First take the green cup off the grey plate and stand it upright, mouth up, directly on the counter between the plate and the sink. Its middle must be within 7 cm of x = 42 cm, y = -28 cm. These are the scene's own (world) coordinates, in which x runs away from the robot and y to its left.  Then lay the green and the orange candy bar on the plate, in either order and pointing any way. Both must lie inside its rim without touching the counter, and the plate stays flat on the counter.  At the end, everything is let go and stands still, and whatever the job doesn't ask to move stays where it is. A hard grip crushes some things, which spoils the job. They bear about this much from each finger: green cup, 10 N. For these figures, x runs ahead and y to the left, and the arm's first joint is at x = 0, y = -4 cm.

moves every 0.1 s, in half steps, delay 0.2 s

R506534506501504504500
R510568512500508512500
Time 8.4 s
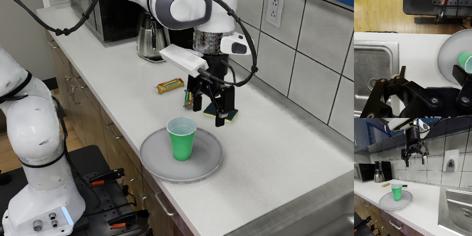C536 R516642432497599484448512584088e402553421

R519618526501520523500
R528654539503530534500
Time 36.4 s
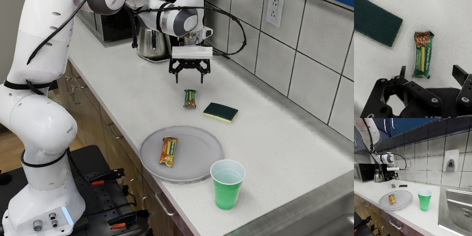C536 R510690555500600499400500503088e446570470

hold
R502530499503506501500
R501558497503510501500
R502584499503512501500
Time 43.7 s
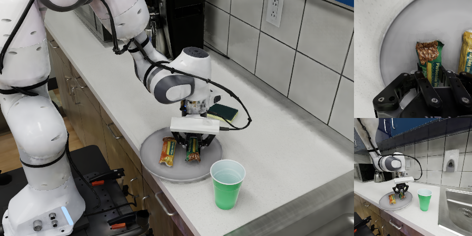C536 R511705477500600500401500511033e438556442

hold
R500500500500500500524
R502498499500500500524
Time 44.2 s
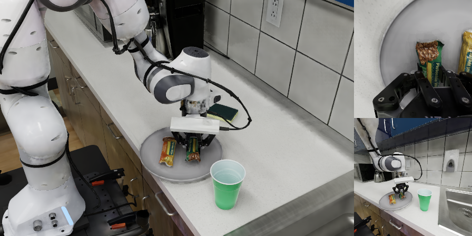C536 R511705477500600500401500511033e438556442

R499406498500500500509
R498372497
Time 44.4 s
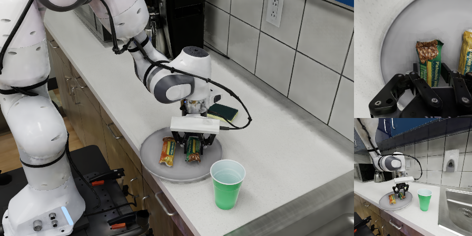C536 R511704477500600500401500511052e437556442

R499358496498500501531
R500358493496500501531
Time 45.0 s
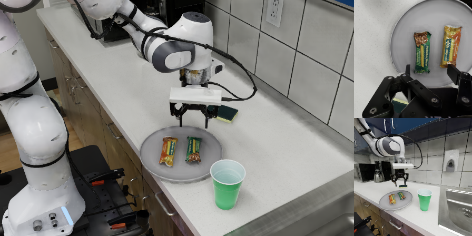C536 R511680478500600503401500510077e420552431

R504508488492502503500
R504508488492502503500
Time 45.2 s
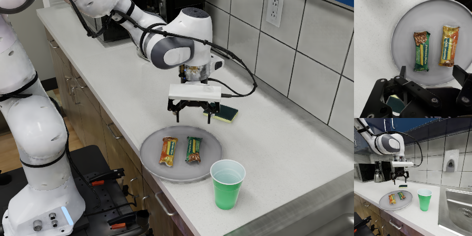C536 R510678478501600504401500510088e418552430

R506506491494502502500
R507504496496502501500
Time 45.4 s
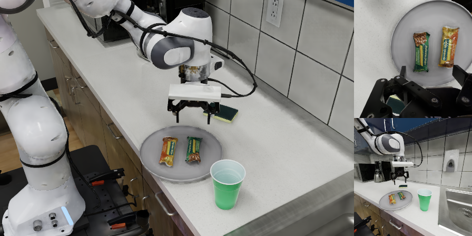C536 R510678477500600503400500510088e418552430

R509502499
R507500500
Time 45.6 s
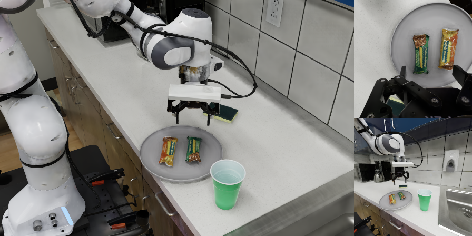C536 R510679477500600501401500510088e418552430

R506498501
R504498502
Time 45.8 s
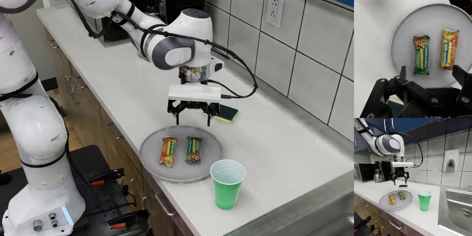C536 R510679476500600500401500511088e419552431

hold
hold
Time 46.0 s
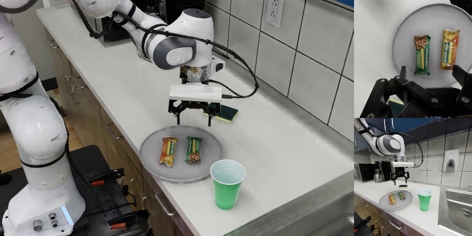C536 R511679476500600500401500511088e419552431

hold
hold
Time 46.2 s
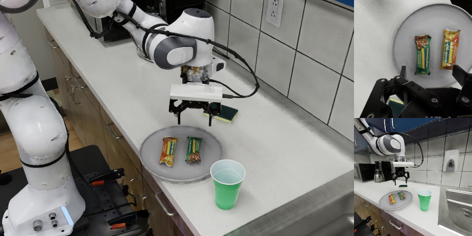C536 R511679476500600500401500511088e420552431

hold
hold
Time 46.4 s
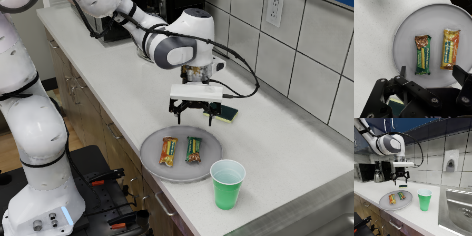C536 R511679476500600500401500511088e420552431

hold
hold
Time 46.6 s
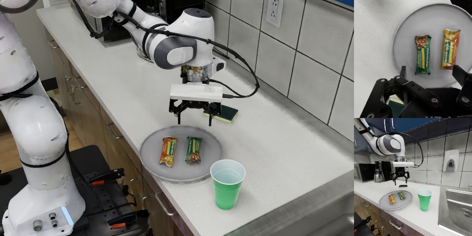C536 R511679476500600500401500511088e420552431

hold
hold
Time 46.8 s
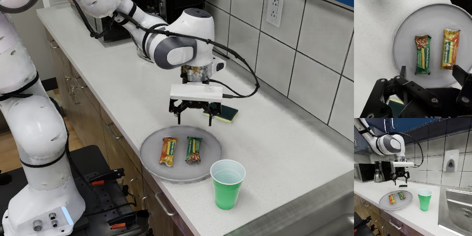C536 R511679476500600500401500511088e420552431

hold
hold
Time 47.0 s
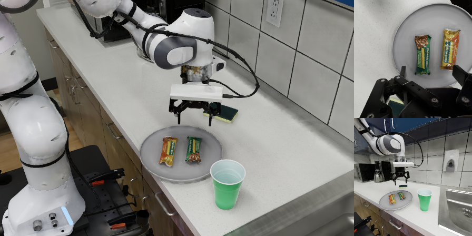C536 R511679476500600500401500511088e420552431

hold
hold
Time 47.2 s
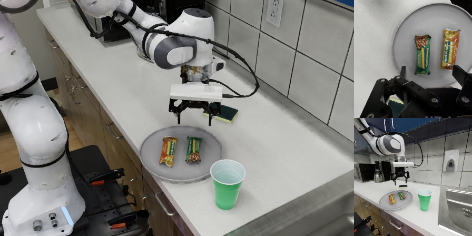C536 R511679477500600500401500511088e420552431

hold
hold
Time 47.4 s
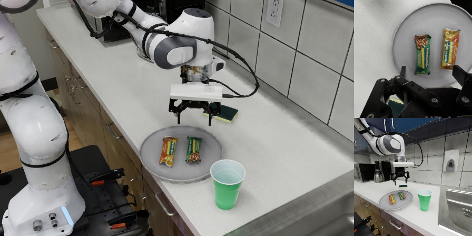C536 R511679477500600500401500511088e420552431

done
